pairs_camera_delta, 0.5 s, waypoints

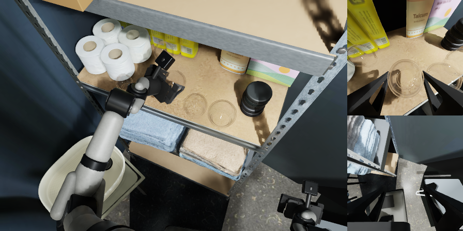R 443 310 891, 21 -10 97, 96 21 -18, 89. L 1 -112 807, 65 -22 72, 65 65 -39, 76. Base. Camera 743, -7 -46 -88

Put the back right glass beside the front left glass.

R: position x=+0 y=+0 z=+0 rotation rx=+0.0 ry=+0.1 rz=+0.0 grip=-1 | L: position x=-15 y=+43 z=+5 rotation rx=+0.9 ry=+5.1 rz=+9.6 grip=-3 | base forward=+0 left=+0 turn_left=+0.0
